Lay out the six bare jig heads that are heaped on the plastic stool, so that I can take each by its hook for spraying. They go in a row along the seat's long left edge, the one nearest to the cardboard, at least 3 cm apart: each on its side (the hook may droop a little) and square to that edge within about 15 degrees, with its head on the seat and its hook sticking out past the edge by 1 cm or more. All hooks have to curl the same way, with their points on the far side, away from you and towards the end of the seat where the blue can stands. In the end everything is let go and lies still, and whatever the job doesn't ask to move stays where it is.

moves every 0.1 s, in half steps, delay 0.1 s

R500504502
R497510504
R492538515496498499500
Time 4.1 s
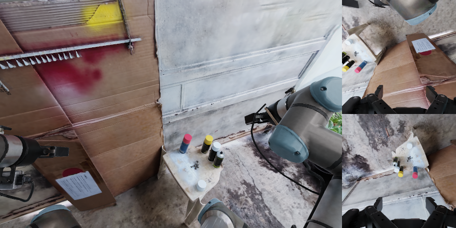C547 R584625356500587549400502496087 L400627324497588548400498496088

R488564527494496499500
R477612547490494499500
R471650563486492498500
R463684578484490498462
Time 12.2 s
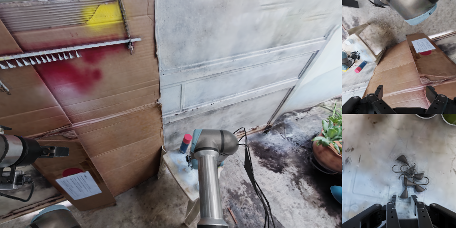C547 R543839411496600493566498425033 L400627324497588548400498496088

R500500498
R500480500500500500475
R500460500500500500483
R500450500500500500483
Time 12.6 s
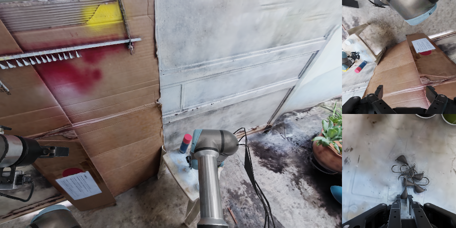C547 R543838411496600493566498425017 L400627324497588548400498496088

R500446502502500500483
R500458502
R500470502
R499480504
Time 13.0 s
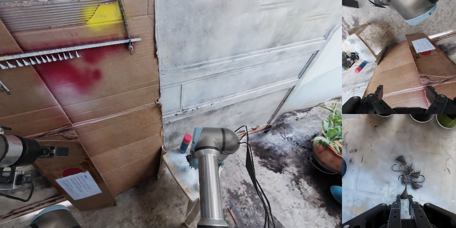C547 R543833411496600494566498425017 L400627324497588548400498496088

R499488504
R500492502
R500496502
hold
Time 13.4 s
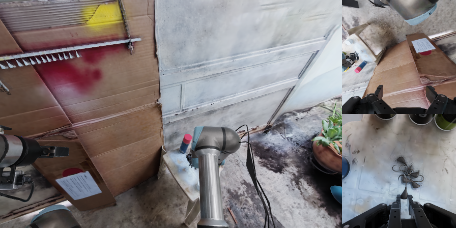C547 R543832411496600494566498425017 L400627324497588548400498496088

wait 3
R499502496498508500490 L502506502
R497502490498514500490 L506512503
R494502469497550495490 L518542515499498494500
R489500450497580494490 L531572524497498490500
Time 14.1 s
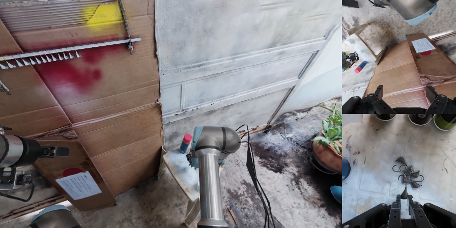C547 R543832411496600494563498422017 L401628324497588548400498496088

R481498431497616490490 L551618543496496481460
R477494420498642486490 L567658558495494477460
R472492411498658486490 L579688573496492473460
R471490405498668484490 L583710584494492471490
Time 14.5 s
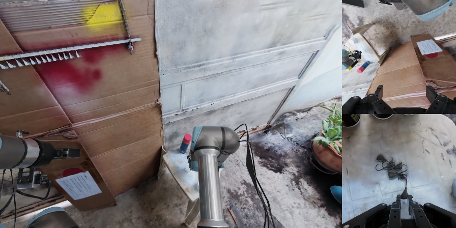C547 R540832403497600494518495402017 L407642330503588547400506494078

R469490403498672486490 L586720593494492469468
R471490399500676484490 L586726596494492467483
R476492398502682484490 L585730598494492467500
R480492394502686484490 L583730598494492467500
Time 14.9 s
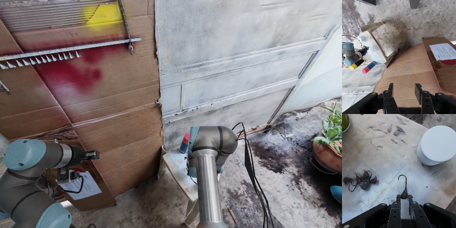C547 R537831391500600495446496416017 L420672344514588545403521490046

R489494391504690484490 L584732594494492467500
R497496389506694485490 L585730590494492467500
R504498385506696485490 L588730581494492467500
R510500382508700485490 L591730575494492467500
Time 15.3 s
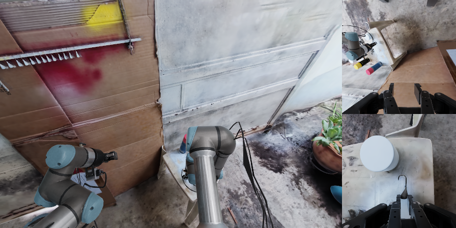C547 R536830381502600495408500461017 L429696354523587544406532487046

R512500381508702485490 L596730564492492467500
R513502377510706485490 L599732556492492467500
R512504381510696485490 L607734545492492467500
R509504388510686485490 L610736535492492467500
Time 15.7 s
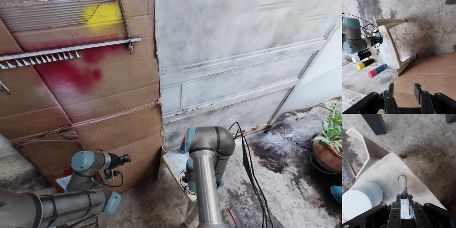C547 R537830370504600496404505529017 L441722363534584542412544483046

R506504408510650489490 L616736526495492465500
R505506430507614491490 L617734518495490465500
R503514452505576495490 L620734510494490467500
R502524470503542496490 L621732504494492467500
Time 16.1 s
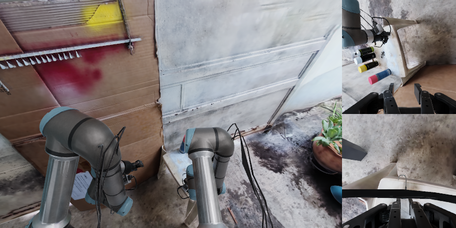C547 R538831360507600497438507578017 L457754368545579542421557478046

R500528482500522498490 L621732502494492467500
R500530488500510498490 L621732502492492467500
R501524494 L620732508492492467500
R501516496 L617730512492492467500
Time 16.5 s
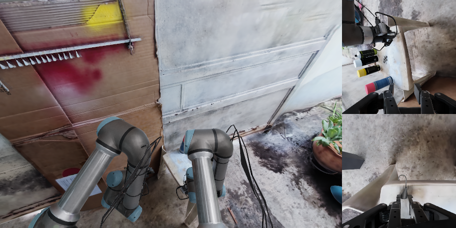C547 R538834359507600496443507582017 L470778369553574542429565474046

R501510496 L615730518494492467500
R501506496 L614728524494492467500
R501502496500500500514 L601710528494492469500
R499502496500500500509 L593692531494494471500
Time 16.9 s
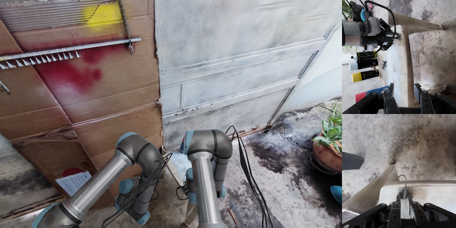C547 R538835359507600497444507582017 L484805372561567542439574470046

R499500496500500500509 L569648526495496477500
R499500496498500500509 L552610519496496483500
R500500498498500500508 L531568510497498490500
L518540504
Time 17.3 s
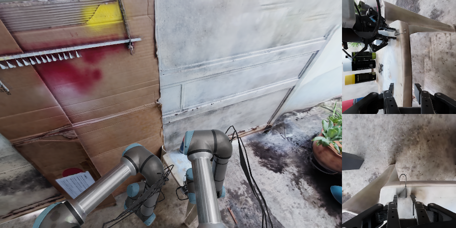C547 R538835358507600497444507582025 L492822375566562542447578467046

L510522501
L504512501
R499498504 L502506498
R499498504 L502504498
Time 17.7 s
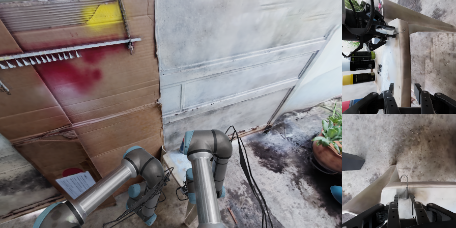C547 R538835358507600496444508582025 L493824375567561542448579467046

R499498504
hold
hold
hold
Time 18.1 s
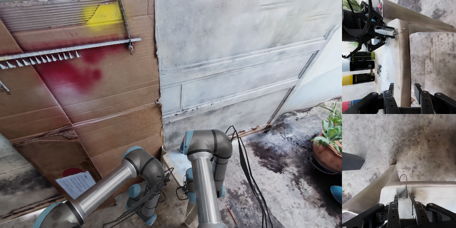C547 R538835358507600496444508582025 L494825375567561542448579467046

hold
R500494500 L505502493502500498500
R500486500 L512504485505500497500
R499474504500496500500 L541512453510500485500
R499462506500492500500 L567520422518500474500
R503466537497464504500 L596530386523500463500
R507474566495438507500 L618536361529500453500
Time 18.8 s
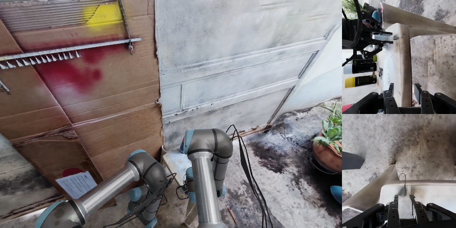C547 R538831360507600496439507579025 L501827367572553545455585472046

R513486609492400513500 L621536353529500451500
R521494644490370517500 L619536353529500451500
R523500669489348519500 L588526385522500461500
R528502681491336521500 L562518414516500472500
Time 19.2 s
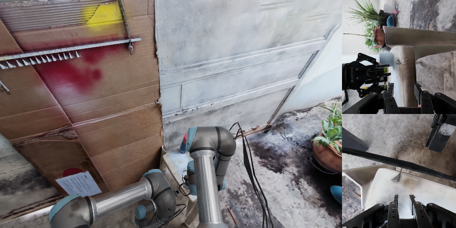C547 R540830373504600495413506549025 L514831352579534550470594482046

R529506690493328521500 L535510448509500481500
R530510696497324524500 L520504470505500491500
R529514700498320526500 L510502485503500494500
R531518702500316526500 L505500495
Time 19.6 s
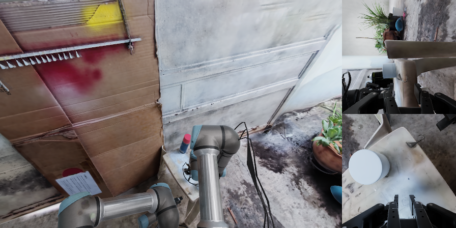C547 R542830394499600494401498486025 L519833346582527551477596486046

R528520681501332524500
R526518663503348523500
R520516622502384518500
R513512581502422512500
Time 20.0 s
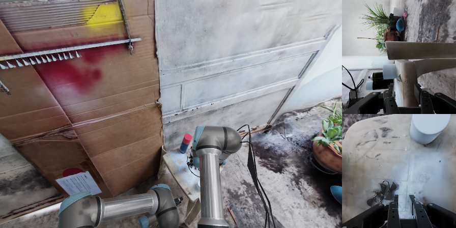C547 R546832417494599492434490426025 L519833345582526551478597486046

R508508544501456508500
R505506519499478504500
R503506506500490502500
R502506500
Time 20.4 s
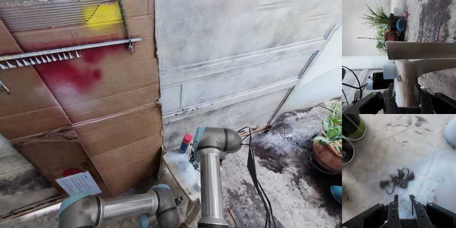C547 R546833421493599492445489417025 L519833345582526551478597486046

R501506496
R501504496
R499502496
hold
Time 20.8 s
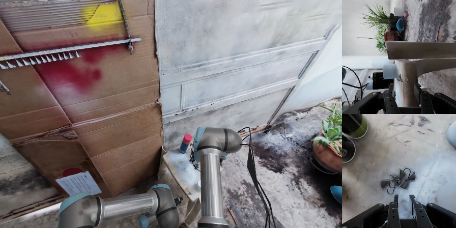C547 R547833421492599492446489417025 L519833345582526551478597486046

hold
hold
hold
hold
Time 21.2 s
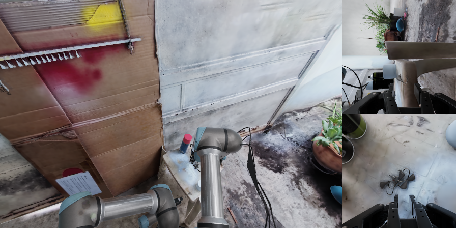C547 R547834420492599491445489417025 L519833345582526551478597486046

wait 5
R504498501 L500502500503498496500
R508498497 L500502498505498493500
R515506490 L502506500510498483500
R522514485 L504508501516496474500
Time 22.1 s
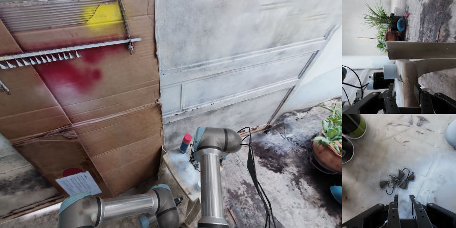C547 R547833420492599492445489417025 L519833345582524552480597487046

R518528484 L515510508515498476500
R514538486 L528510516513498480500
R508544485 L541510526508498487500
R504542488 L550510533505498493500
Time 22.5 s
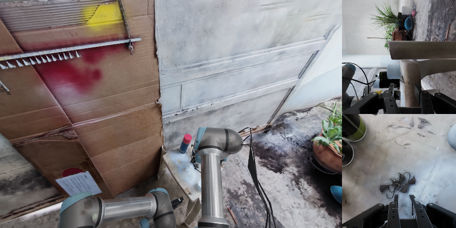C547 R548837419492599492445489417025 L523834347583512554490599493046

R503532492 L548510535
R503524494 L544508530
R503516494 L531506522
R503510496 L518504515
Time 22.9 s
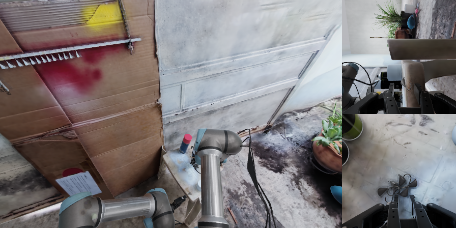C547 R549839418492599492446489417025 L528835351583510555492599494046

R503508496498502500475 L509504507
R501508496498502500475 L505502505
R501506496498502500475 L502500502500500500460
R501502496 L500500502500500500460
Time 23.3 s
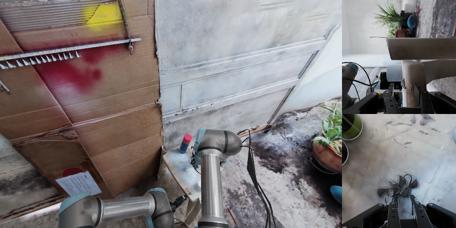C547 R549840418492599492445489417017 L529835351583510555492599494046

R501482496498502500483 L500498500500500500460
R501462496498500500487
R501454496500500500487 L500496500500500500464
R500448500500500500491 L500496500500500500478
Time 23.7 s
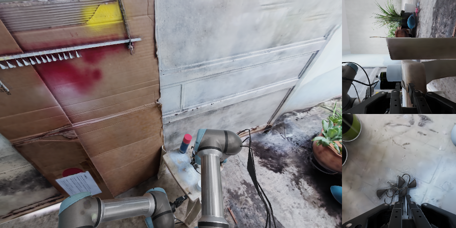C547 R549838417492599491445488418001 L529835351583510555491599494007

R499458504 L500488500500500500493
R499470504 L500482500500500500494
R500480502 L500480500
R500486502 L500478500
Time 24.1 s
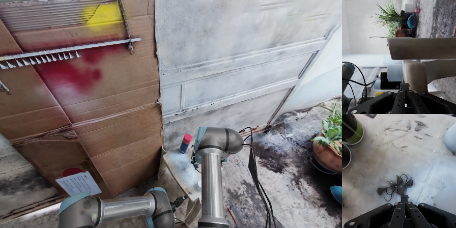C547 R549834417492599491445488418000 L529834352583510555491599494002

R500492502 L500484500
R500496502 L500488500
L500492500
L500496500
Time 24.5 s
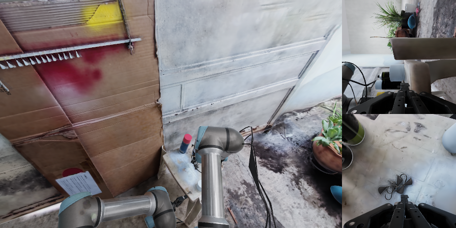C547 R549833418493599491444488418000 L529832352583510555491599494002

hold
hold
hold
R497504504500494500536 L500498498493500495498
R495504503502490502536 L500500498485498492498
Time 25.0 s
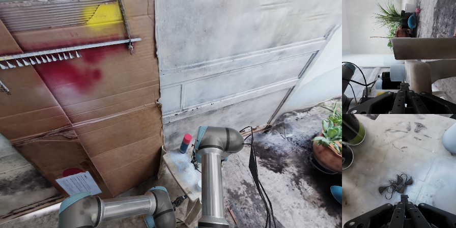C547 R549832418493599491445489417000 L529832352583510555491599494002

R491506507502482502536 L500500498455494472498
R486506510501474504536 L500500500428490452498
R486506510502476502527 L500500500396484431498
R489504507500480502513 L502500500372480416498
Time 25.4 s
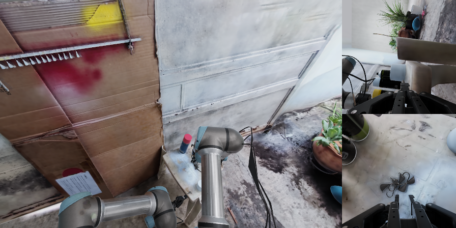C547 R548833419492599492451489413036 L529831351583510555505596474002

R494504503500488502500 L502502500358478404498
R496502499500494502500 L502502498350476399498
R496502497 L502502498347476394498
R499502496 L502502498341476390498
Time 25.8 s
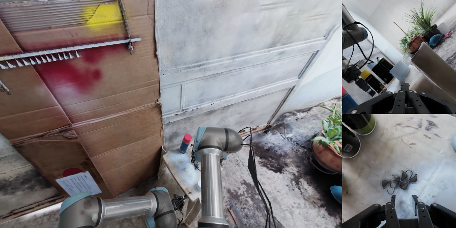C547 R547833420492599492456489411036 L529831351582511556540560431002

R499502496 L502502498338474387498
R501502496 L500504500334474383498
L500504500331474380498
L500504500327472376498
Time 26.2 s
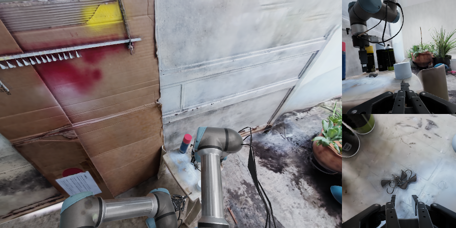C547 R547833420491599491456488411036 L530831351581510558558494419002

L500504500324472371498
L500504498318472368498
L500508498322472369498
L500510498324472369498
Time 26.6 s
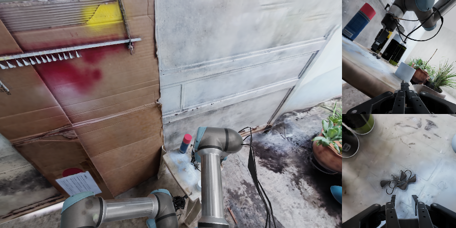C547 R547833419491599491456488411036 L530831351580510559549431446002

L500516498350476389498
L500524498375480408498
L500524498408484431498
L500522500439490455498
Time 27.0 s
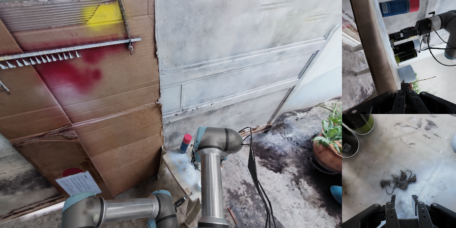C547 R547833419491599491456488411036 L530833351579511560514401499002

L500516500467494475498
L498510500484498488498
L498508500493498495498
L498506500
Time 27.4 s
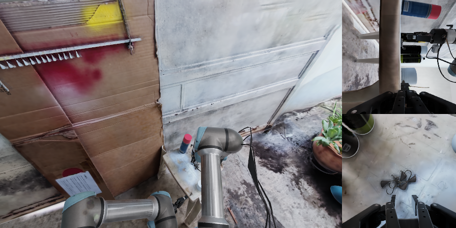C547 R547833419491599491456488411036 L530834351579511561506401509002

L498504500
L498504500
hold
hold
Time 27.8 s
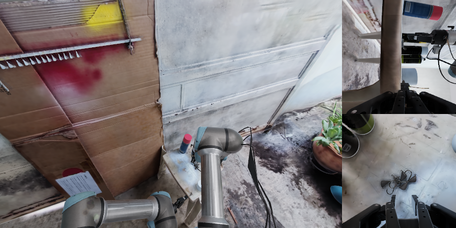C547 R547833420491599491456488411036 L530835351578511561506401510002

hold
hold
R502500498498500500494 L500500498500500500514
R506502497498500500494 L500502498500500500507
R513508494498502498494 L500504500500500500507
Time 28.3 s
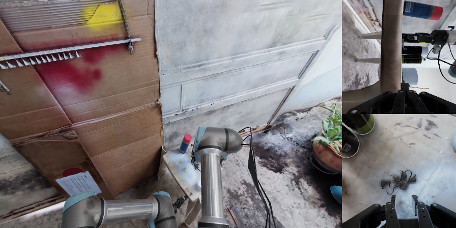C547 R547833419492599491456488411034 L530835351578511561506401510006

R521516491500504498490 L500508500500500500507
R518528488 L500508500
R514538490 L502510500
R508540489 L502508500
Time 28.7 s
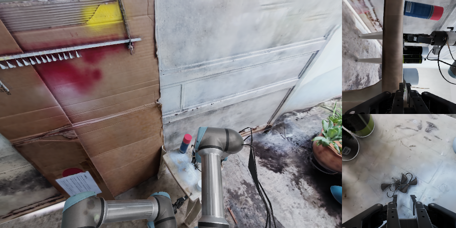C547 R549835419492599491455488411027 L530836351578511561506401510009

R503540492 L502508500
R503530496 L500504500500500500538
R500520498 L496502497500500500538
R500512498 L482498487500500500538
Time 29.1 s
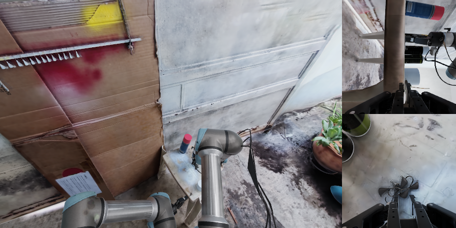C547 R549840418492599491455489412025 L530837351578511561506401510009

R500506500 L467496475500500500538
R500504500500500500474 L451492475500502502527
R500504500500500500474 L438490477497504504513
R500500500500500500474 L422486510494510511500
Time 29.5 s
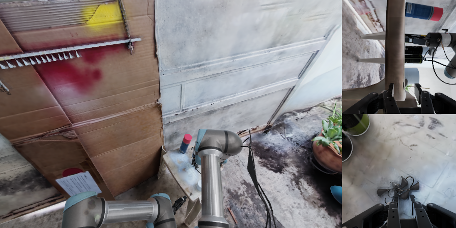C547 R549840418492599491455489412022 L524836348579512560507401510047

L412480540491516519500
R500478500500500500481 L411478561491518523500
R500458500500500500481 L414476571491518525500
R500450500500500500481 L434482556493514519500
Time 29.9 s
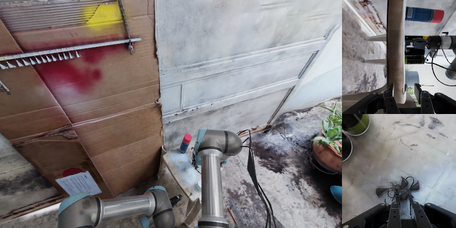C547 R549840417492599491455488412019 L515835353581520555516402512046

R502446502 L454486540494510513500
R500458502 L474490525497506508500
R500472502 L486494512
R500482502 L495496507
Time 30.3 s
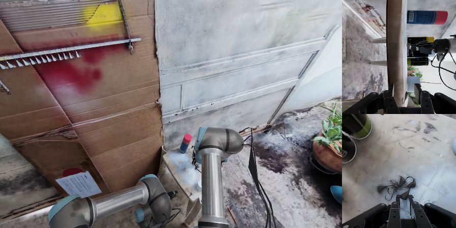C547 R549834417492599491454489412019 L510834358582526551522403514046

R500488502 L499496504
R500492502 L499496504
R500494502 L502498502
R500494500
